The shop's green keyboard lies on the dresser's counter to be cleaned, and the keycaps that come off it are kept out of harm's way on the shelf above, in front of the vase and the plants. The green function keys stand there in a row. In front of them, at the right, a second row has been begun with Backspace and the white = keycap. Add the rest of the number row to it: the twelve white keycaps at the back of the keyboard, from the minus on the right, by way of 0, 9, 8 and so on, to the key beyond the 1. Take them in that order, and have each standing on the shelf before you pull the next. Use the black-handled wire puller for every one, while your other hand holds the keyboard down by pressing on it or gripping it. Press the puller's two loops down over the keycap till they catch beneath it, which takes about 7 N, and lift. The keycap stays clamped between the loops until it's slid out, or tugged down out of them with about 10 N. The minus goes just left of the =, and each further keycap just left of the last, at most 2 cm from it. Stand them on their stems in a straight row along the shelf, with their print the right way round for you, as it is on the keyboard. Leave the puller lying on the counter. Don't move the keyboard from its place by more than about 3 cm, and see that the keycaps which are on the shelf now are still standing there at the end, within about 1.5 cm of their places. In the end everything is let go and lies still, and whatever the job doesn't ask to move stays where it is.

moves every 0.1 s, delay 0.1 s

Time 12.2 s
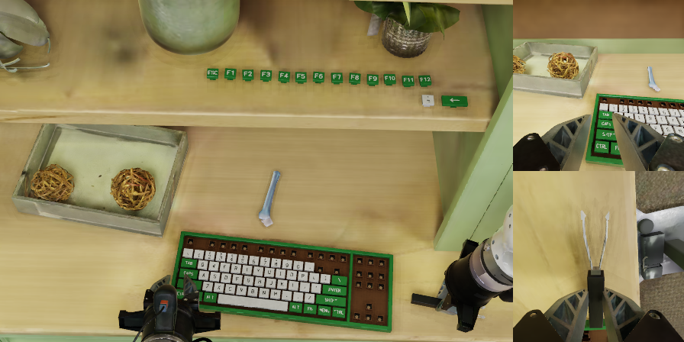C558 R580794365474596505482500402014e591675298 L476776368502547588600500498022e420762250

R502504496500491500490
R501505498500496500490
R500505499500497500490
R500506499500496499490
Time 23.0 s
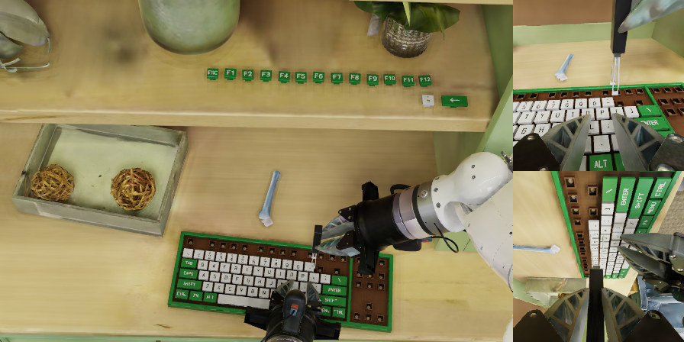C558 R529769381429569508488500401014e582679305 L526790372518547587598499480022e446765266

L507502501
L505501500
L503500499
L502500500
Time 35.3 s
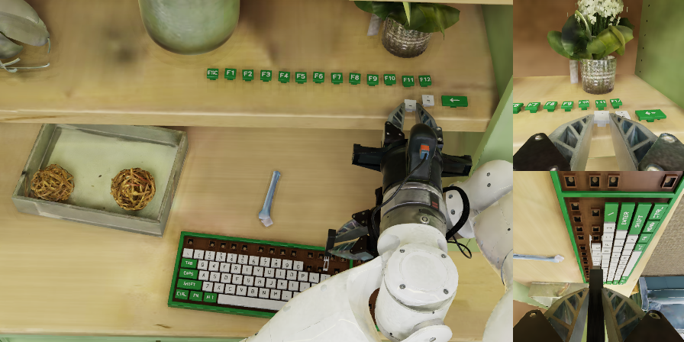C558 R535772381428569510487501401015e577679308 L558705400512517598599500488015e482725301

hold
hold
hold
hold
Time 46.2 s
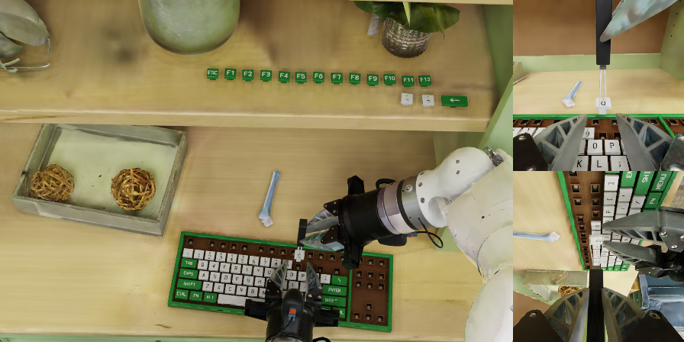C558 R523766382428569510487501401014e571673309 L524787380513524596599500487031e441758280

L502492506504499499500
L502492507504499499500
L502492507504499499500
L501494504
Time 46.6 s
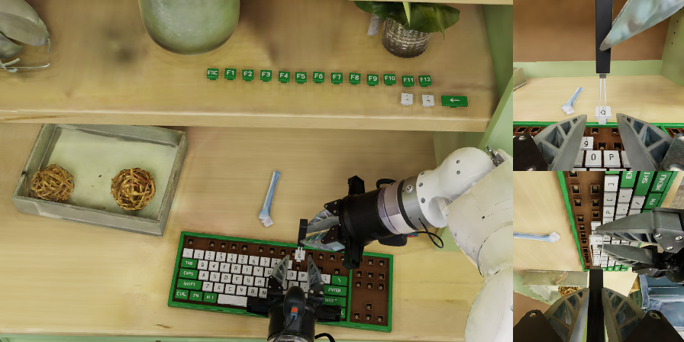C558 R523766382428569510487501401014e572673309 L525785382512519597599499488031e442758280

L501495502
L501495501
L501495501
L501495501
L501495501
L501496501
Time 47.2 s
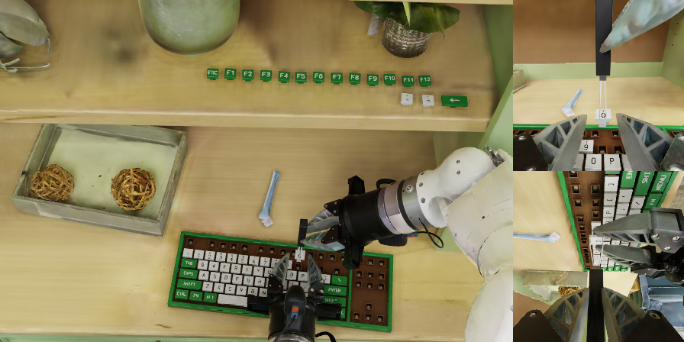C558 R523766382428569510487501401014e572673309 L525785382511518598599499489031e443758281

L501497501
L501498500
hold
hold
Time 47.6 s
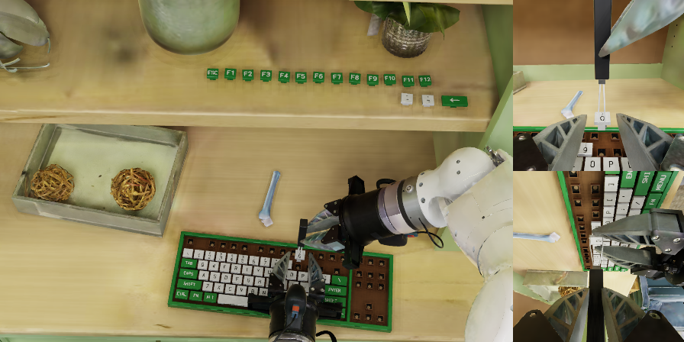C558 R523766382428569510487501401014e572673309 L525784382512517598599499488031e443758281

hold
hold
L500500500500500500469
L500500500500500500469
L500500500500500500482
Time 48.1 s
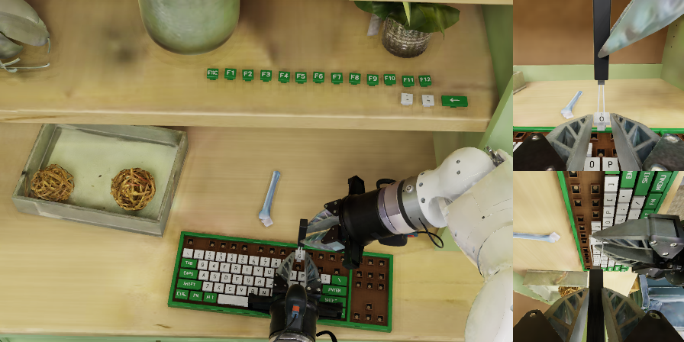C558 R523766382428569510487501401014e572673309 L525784382512517598599499488016e443758281

L500500500500500500486
L500500500500500500486
L500500500500500500486
R500495500
R500491500
R500485500
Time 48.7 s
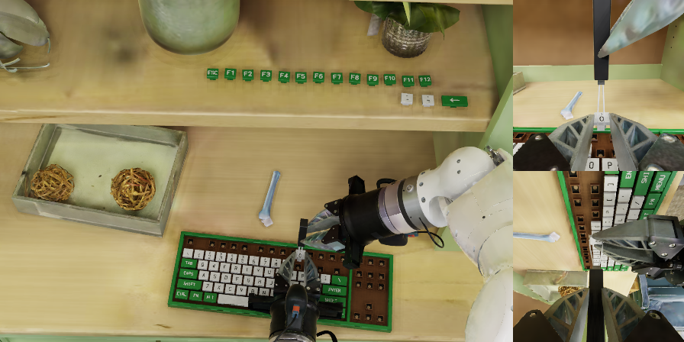C558 R524765382428569510487500401014e572672308 L526783382512517598599499488015e443758281

R499482501 L498502500
R499486501 L496502489
R499496500 L496497479
L498488472
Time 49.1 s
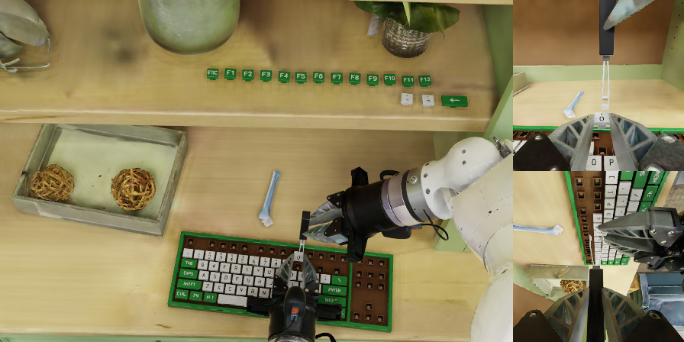C558 R524760383428569510487501401014e572669307 L525783380511517598599499489015e442758280

L496480471501502500490
L497483480
R500503499 L496478492502502500490
R501506499 L496468498503502500490
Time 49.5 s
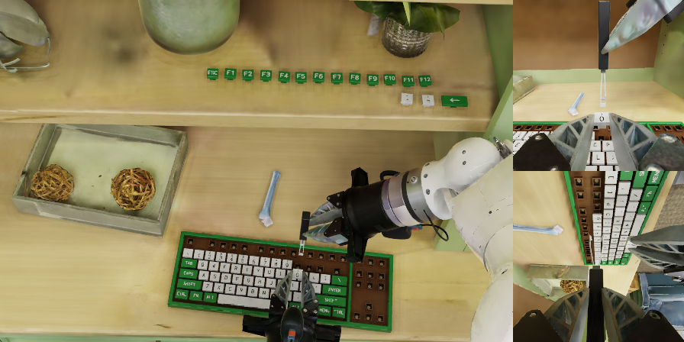C558 R524760383428569510487501401014e572670307 L523777370513517598599500487014e437759277

R501507499 L495461500504502499490e491500497
R502507500 L495461501503502499490e492500496
R503508501 L495463500502501499490
R503508501 L496461501503502499490
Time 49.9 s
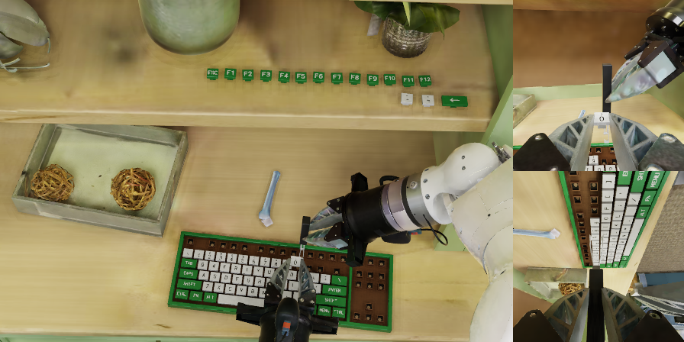C558 R524763382428569509487500401014e572671308 L522763370516513598599500484014e433759277

R502505501 L497475501503501499490
R502505501 L499475503503501499490
R503506501 L501468503
R504508501 L501459505503502499490
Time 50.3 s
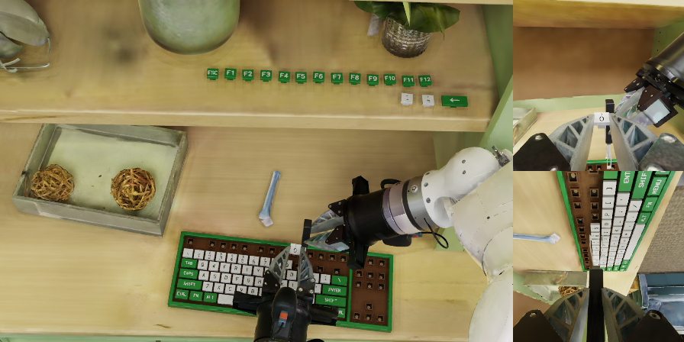C558 R525766382428569509487500401014e572673308 L521752370518510598598501482014e432758279

R502505501 L502473503503502498490e503501500
R502505501 L506475504e508501501
R502506501 L510472506500501500490
R503508500 L512460508502502499490
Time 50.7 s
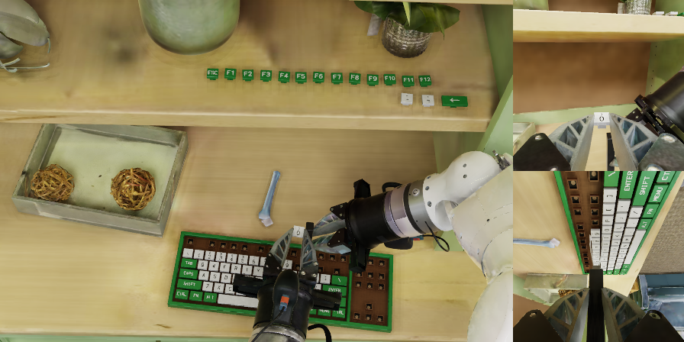C558 R526768382428569509487500401014e573674309 L522742372519509598598501480015e434757281

R502505500 L507473505502501498490
R502504501 L510476506502501499490
R503505501 L516473509
R503507501 L518466512501501499490e526494512
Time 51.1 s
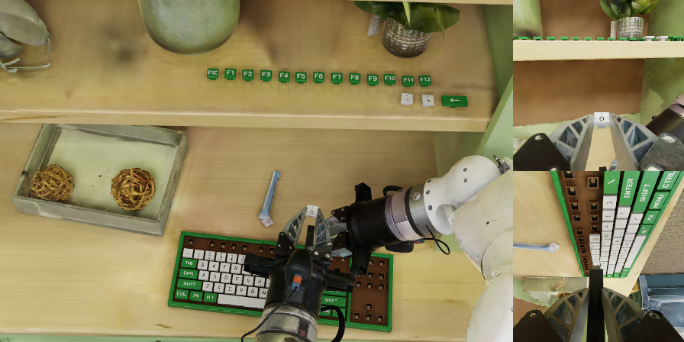C558 R527770382428569509487500401014e573676309 L527731375521507597598501479015e439755285

R502505501 L511478507e517497505
R501502501 L513480508
L520477512500502500490
L524469513
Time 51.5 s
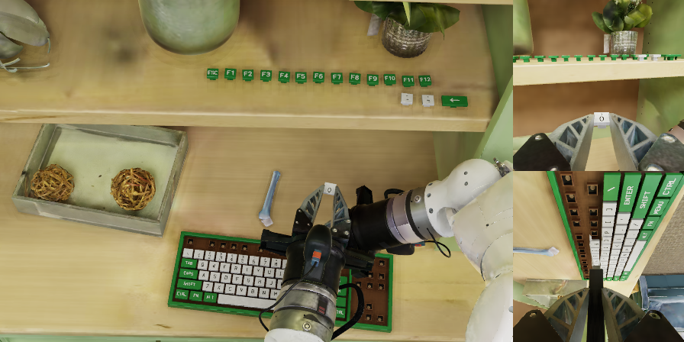C558 R527772382428569509487500401014e573677309 L533722379522507597597501478015e447753289

L514480508
L515482509
L519480515499500500490
L523472517
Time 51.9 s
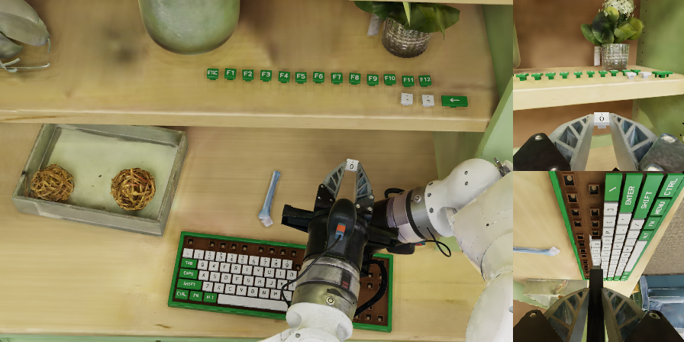C558 R527772382428569510487500401014e573677309 L539715384523507597597501477014e455748294

L514481510
L511489516498498500490
L514493527496495500490
L515489528497495500490
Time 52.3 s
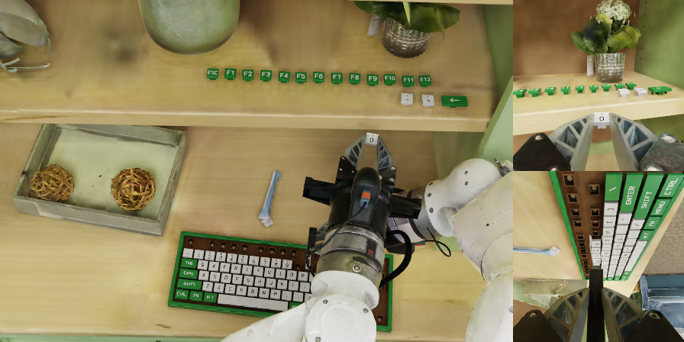C558 R527772382428569510487500401014e573677309 L545709391521510597598500479014e464741298

L510492517498497500490
L506496515498497500490
L506498517497496500490e510480509
L505498516498497500490e508479510
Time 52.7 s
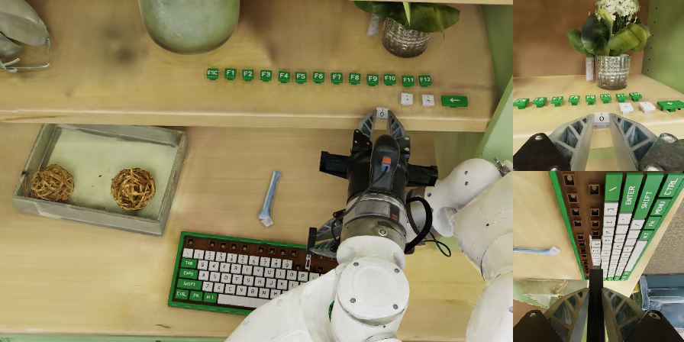C558 R527772382428569510487500401014e573677309 L549708399515515598599499485014e473734300

L503496512499497500490
L503499509
L504498507499499500490
L503498506e501487506
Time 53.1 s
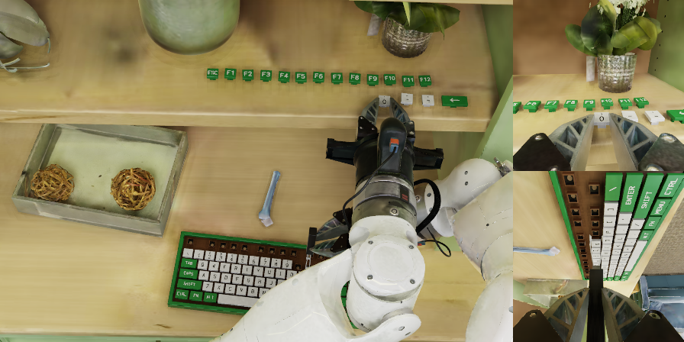C558 R527772382428569510487500401014e573677309 L550708404511517598599499489014e475728303

L503500503e498489506
L499501503
L498505503
L499505502
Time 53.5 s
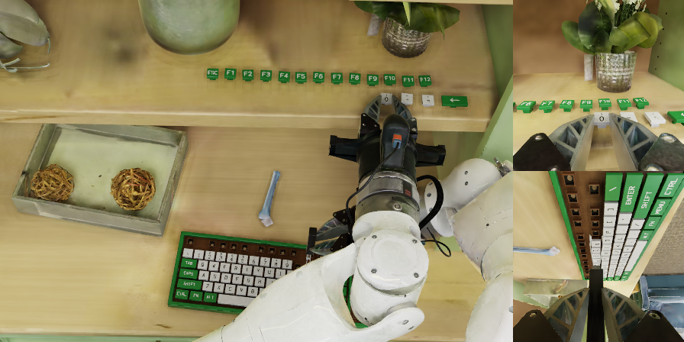C558 R527772382428569510487500401014e573677309 L551709406511517598599499489014e475725304

Re495499501 L500503501
Re495499501 Le498496503
R500502498 Le498496503
hold
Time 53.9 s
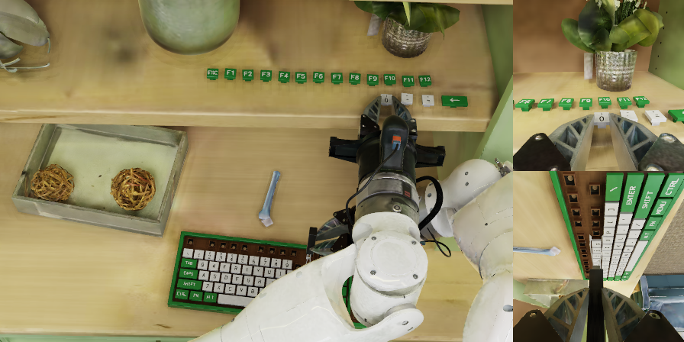C558 R528772382428569510487501401014e572677310 L551709406511517598599499489014e475725304

L499501501
L499501501
hold
hold
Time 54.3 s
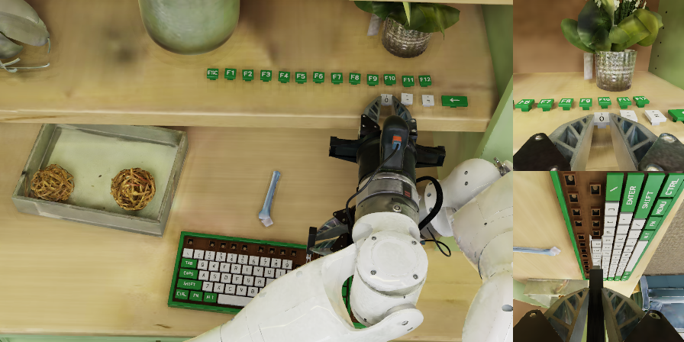C558 R527772382428569510487501401014e572677310 L551709406511517598599499489014e474725305

hold
hold
L499501500500499500514
L500501500500499500508
L500500500500500500505
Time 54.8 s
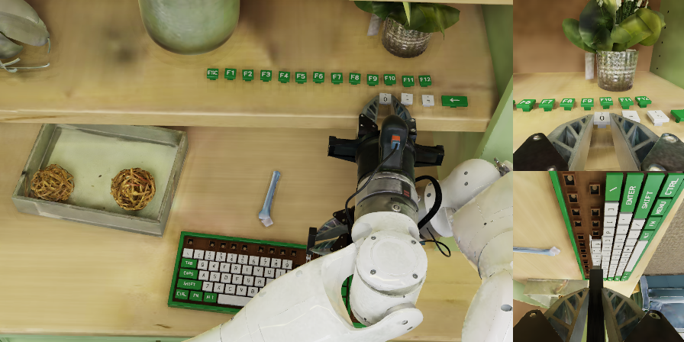C558 R527772382428569510487501401014e572677310 L550710406510517598599499490020e474725305

L502497498
L502498498
hold
L500496495
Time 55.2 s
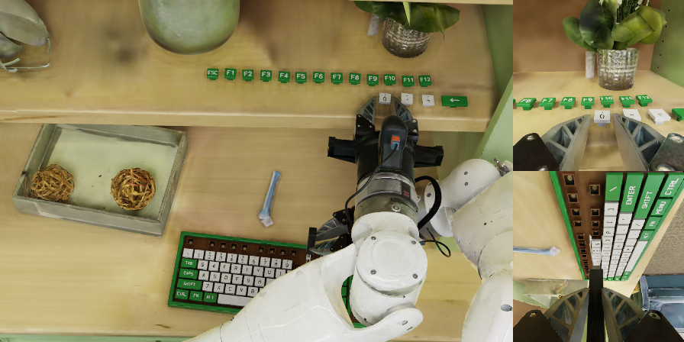C558 R527772382428569510487501401014e572677310 L550710406510517598599499490022e474725305

L500492491
L498493481502503499500
L495496473504506499500
L488504470505507500500
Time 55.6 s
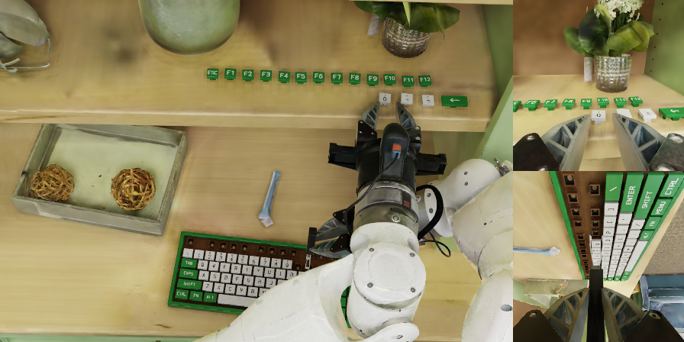C558 R527772382428569510487501401014e572677310 L550707400514515598599499486022e471728304

L483508469505507500500
L482509469505506500500
L489506481503503500500
L486513488
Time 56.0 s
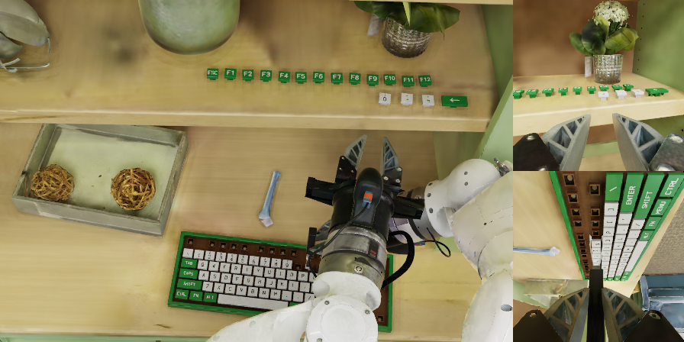C558 R527772382428569510487501401014e572677310 L545709388523509597597500477022e458738302

L479519487
L474526486
L483517491
R498500500 L482517493e483516486
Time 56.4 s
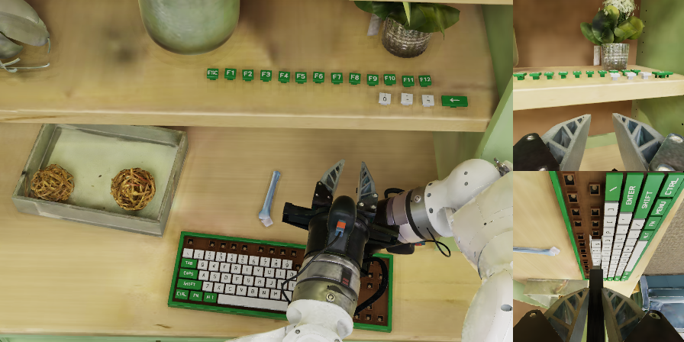C558 R527772382428569510487501401014e572677310 L538717383523508597597500477022e450744298

R496500501 L478520490e479518482
R495500501 L474529489
R497500502 L483518493
R496500501 L484519493499499501500
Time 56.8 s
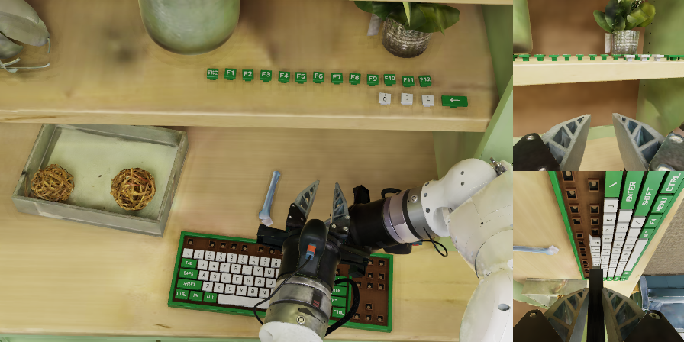C558 R526772382428569510487501401014e571677310 L530725380523508597597500477022e441749292

R495501502 L481523491
R494501502 L478530490
R495501501 L485520493499499501500e486510483
R495500501 L488522494497499501500e491510483
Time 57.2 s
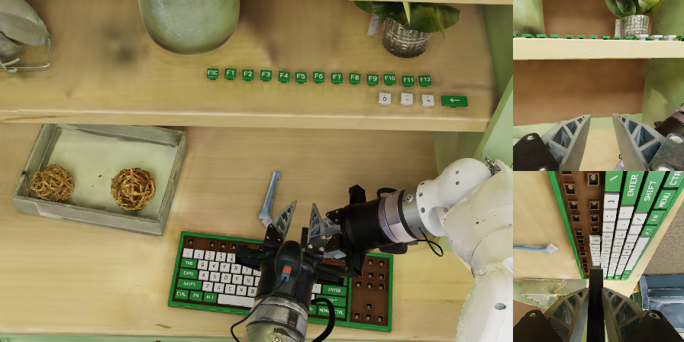C558 R524772382428569510487501401014e570677310 L522734377522509597598500478022e433752287

R495500501 L488527493496500500500
R494500502 L484533493496499501500
R495500502 L489522495
R495500501 L494524496497500501500
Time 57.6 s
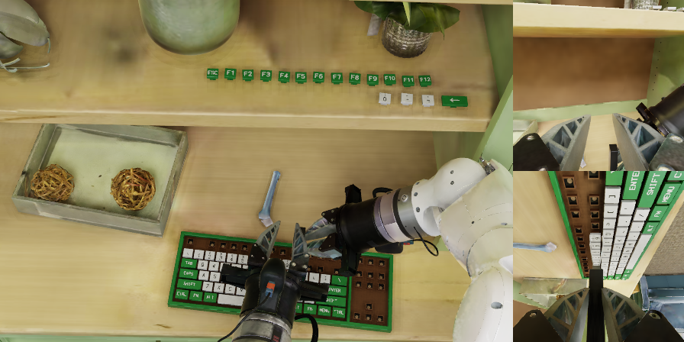C558 R523772382428569510487501401014e569677311 L517744374521514597598500479022e429755281

R495501501 L495531496495500501500
R494501501 L494539496493500502500
R495500502 L496526498495500501500
R495501501 L499526500495499501500
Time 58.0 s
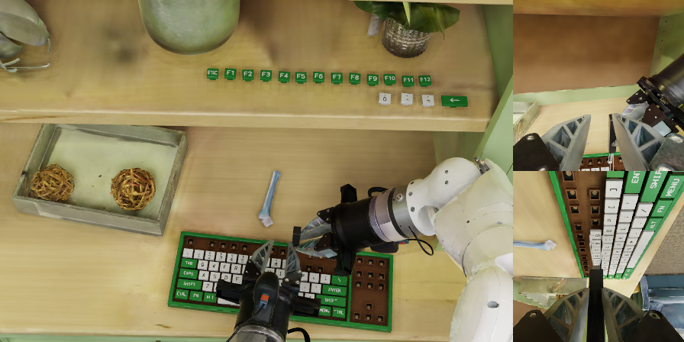C558 R521772383428569510487501401014e569677311 L516756373521520596598500479022e426756278

R495501501 L502532500493500501500
R494501501 L503538499492500501500
R496501501 L502524500495500501500
R498501501 L503525500494500501500
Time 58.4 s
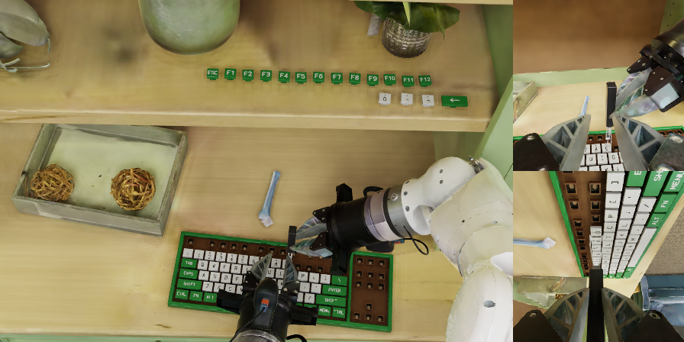C558 R519773383428569510487501401014e568677311 L516768373520529594598500480022e427757277

L505530500493500501500
L504532501493500501500
L504524501494500501500
L503519501495500501500e508504496
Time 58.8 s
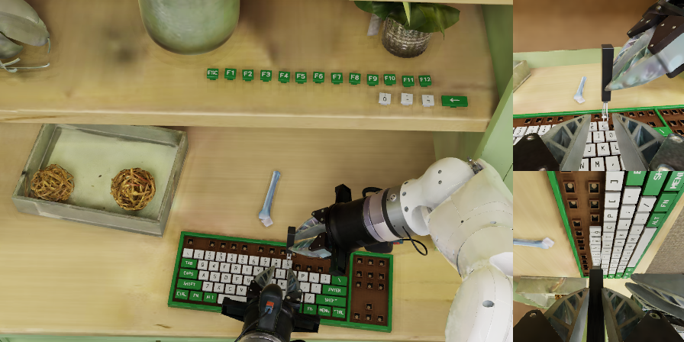C558 R519773383428569510487500401014e568677311 L517779373519538590598500479022e429758276

L503517500496500500500e507504496
L502516500497499500500
L501512500497500500500
L502509500
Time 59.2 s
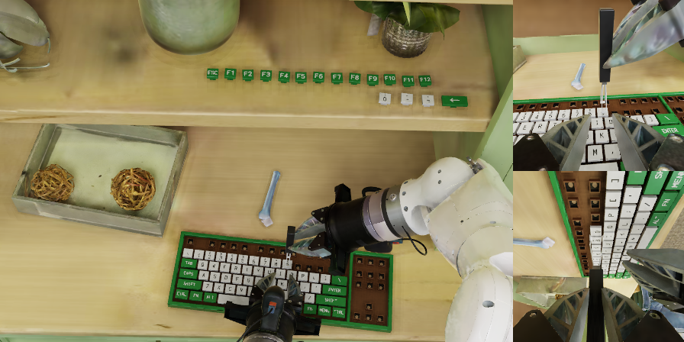C558 R519773383428569510487501401014e568677311 L518786373519543588598499480022e432759275

L501508501498500501500
L500507501
Re495498501 L501505500
Re495498501 L501506501499499500500
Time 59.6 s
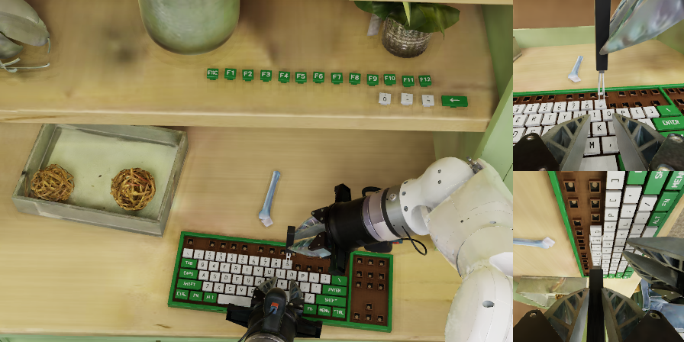C558 R519773383428568510487501401014e568677311 L518789373519546587598499479022e432759275

R502502498 L502506500
L502503500
hold
hold
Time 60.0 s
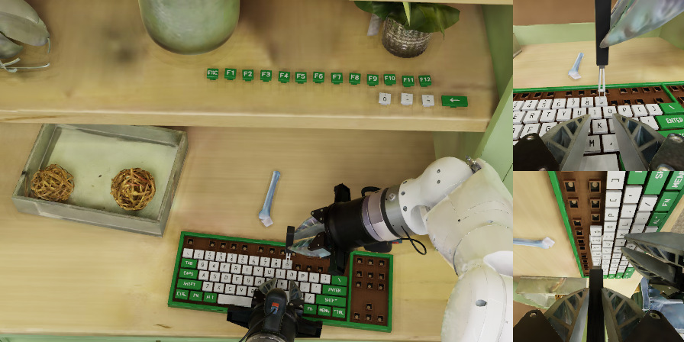C558 R519773383428569510487501401014e567677311 L519791373518546587598499480022e433759276

hold
hold
hold
hold
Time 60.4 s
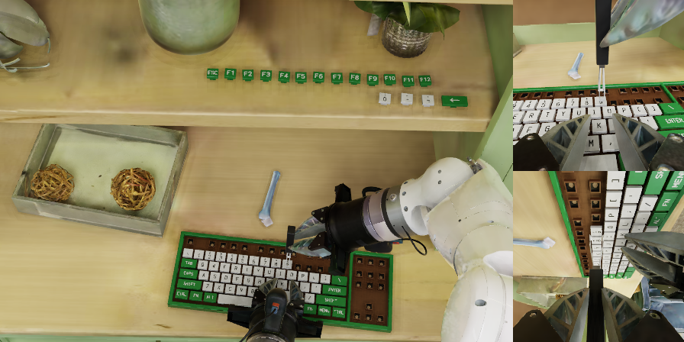C558 R519773383428569510487501401014e567677311 L519791373518546587598499480022e433760275

R499501500 L500505499499501500509
R499503500 L500509499499501500509
R500505500 L498510500500500500506
R500506500 L497509500
R500506501 L497507500
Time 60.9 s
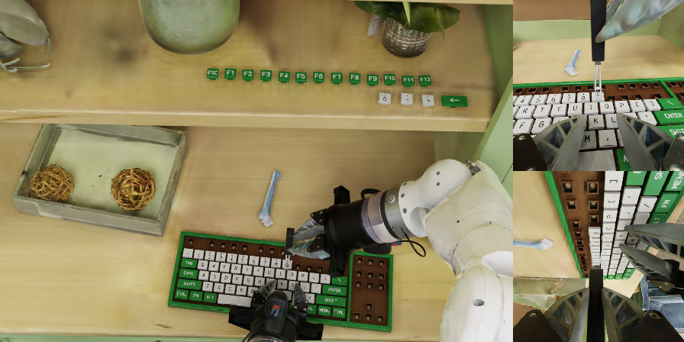C558 R519774383428569509487500401014e566677312 L520794373519546586598498479031e433760275

R500507501 L498505500
R500508501 L498505500
R500510500 L498504500
R500509499 L498504499
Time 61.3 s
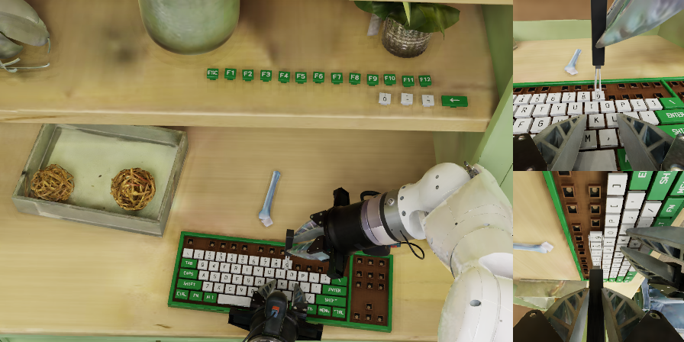C558 R519776383428568510487501401014e566679312 L520794373519546587598498479031e433760275

R500508499 L498504499
R500503500 L498504499
L498504499
R500499499 L498504499
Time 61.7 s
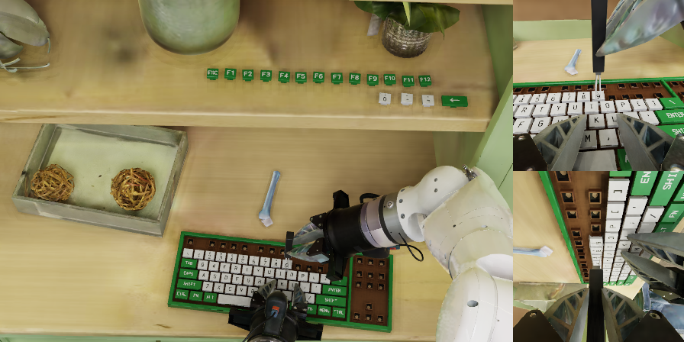C558 R519778383428569510487501401014e566680312 L520794373519546587598498479031e433760275

R500496499 L498504499
R500492500 L498504499
R500489500 L498504499
R500484501 L498504499
R501482501 L498504499
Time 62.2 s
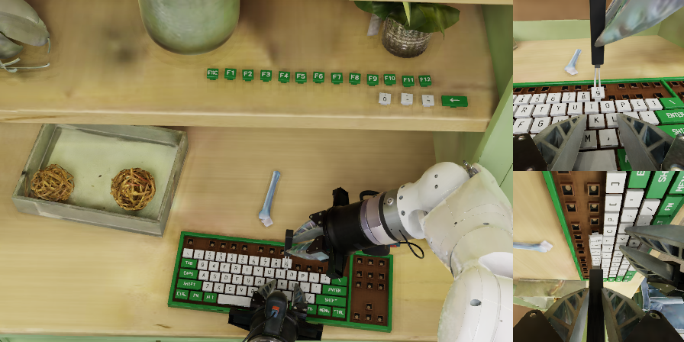C558 R518775383428569510487501401014e566678312 L520794373519546587598498479031e433760275

R502481501 L498500501502499501500
R502481501 L499496503504498500500
R502485501 L500492504506498499500
R501489501 L501487504507498499500
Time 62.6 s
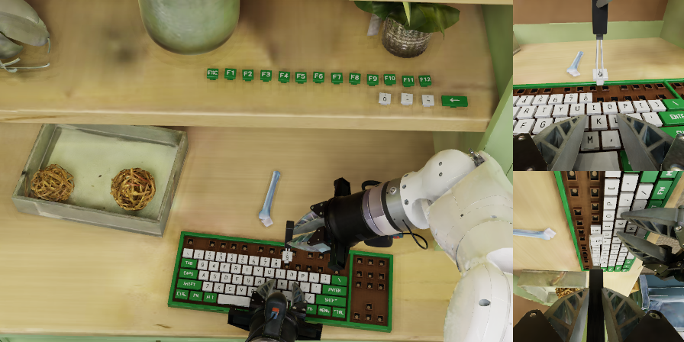C558 R518767383428569510488501401014e566673310 L519794374518542589598499481031e434760275

R502495500 L502487505508498499500
R502498500 L503487507508498498500
L502489508507498499500
L502488509508498499500
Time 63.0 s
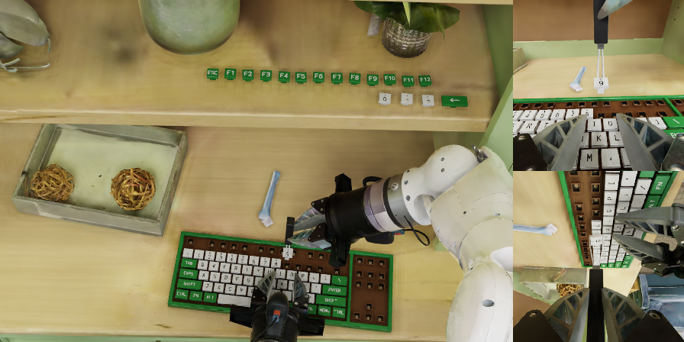C558 R518765383428569510488501401014e567671310 L519790376516533593599499484031e435760275

L502488510508498499500
L502490509506498499500
L502491508505499499500
L502493505503499499500
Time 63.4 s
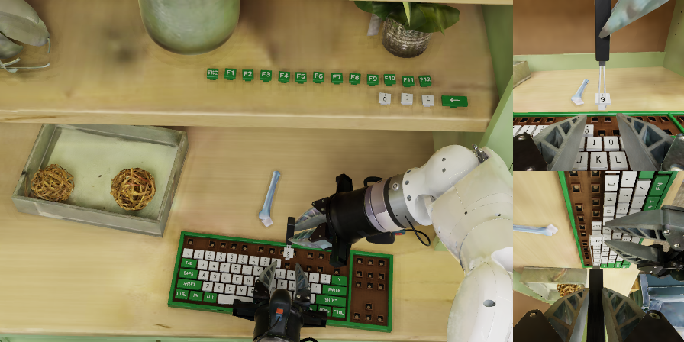C558 R519765383428569510487501401014e567671310 L520787379513524596599500486031e437760276

L502494505503499499500
L502491506504499499500
L501492507504499499500
L502492507504499499500
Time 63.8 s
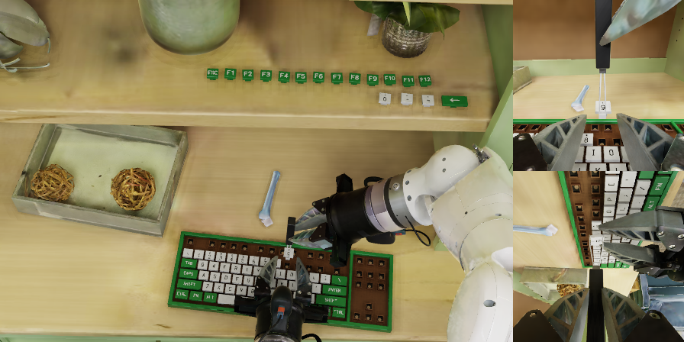C558 R519765383428569510487501401014e567671310 L520786381512520597599499488031e439760276

L502494504
L502495502
L501495501
L501495501
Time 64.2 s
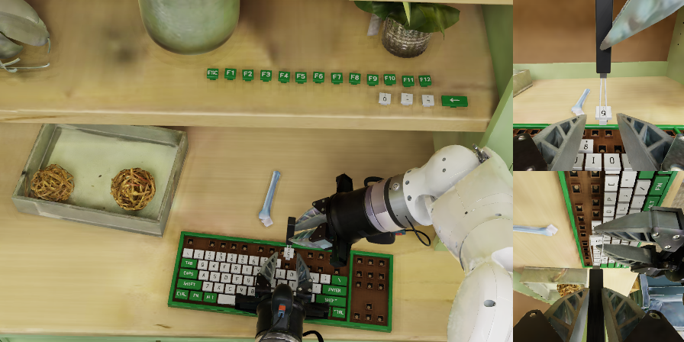C558 R519765383428569510487501401014e567671310 L520785382512518598599500488031e440760277

L501495501
L501495501
L501496501
L501497500
L501498500
hold
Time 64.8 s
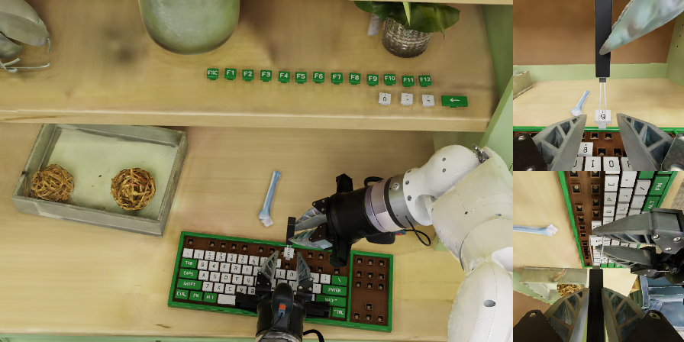C558 R519765383428569510487501401014e567671310 L520784383512518598599499488031e440760277

hold
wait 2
L500500500500500500468
L499500500500500500468
L499500500500500500482
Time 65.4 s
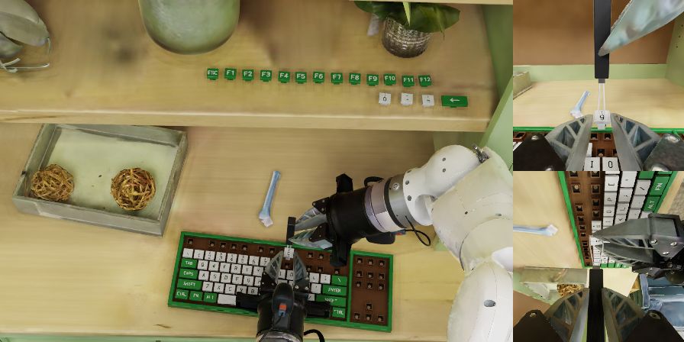C558 R519765383428569510487501401014e567671310 L521784383512517598599499488016e440760277

L500500500500500500486
L500500500500500500486
L499500500500500500486
R499496500
R499492500
R499486500
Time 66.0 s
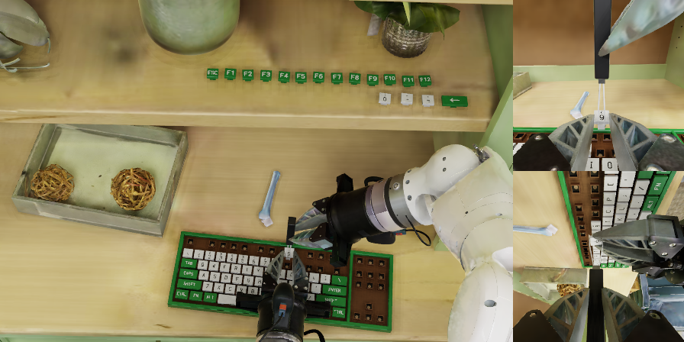C558 R519765383428569510487500401014e567671309 L521783383512517598599499488014e440760277

R499483501 L499502500
R499487502 L498501489
R500495501 L497498479
L497489472
